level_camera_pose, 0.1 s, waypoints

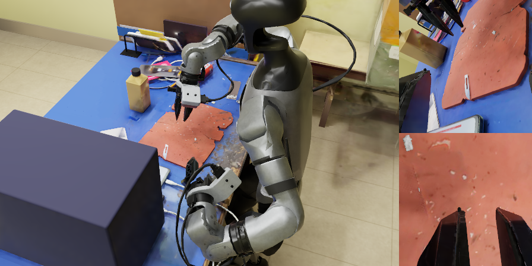R -52 728 850, -21 93 -29, -96 -24 -10, 16. L 2 697 629, -1 14 99, 58 81 -11, 56. Camera 783, 0 68 73, 100 0 0
R487682463479593471404476490016 L500674407499514599558581489056

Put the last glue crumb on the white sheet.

R505682464497598483414489450017 L501674407500514599558581489055
